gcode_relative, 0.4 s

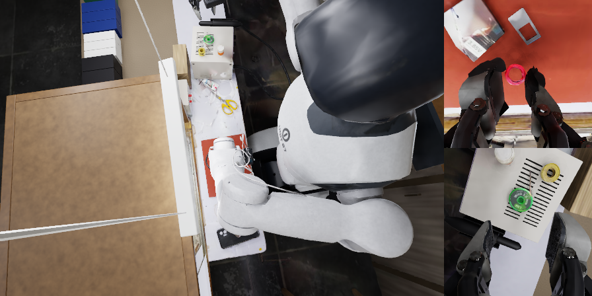R 259 -588 298, -9 38 -92, 97 23 0, 57. L 281 -31 33, 0 0 -100, 7 100 0, 18. Camera 318 149 1094, -4 -24 -97, -99 16 0

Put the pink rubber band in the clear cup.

T1 G91 G1 X0.0 Y0.0 Z0.0 A0.0 B0.0 C0.0 S56.3
T2 G91 G1 X0.4 Y-0.3 Z19.4 A0.1 B0.0 C0.0 S0.0
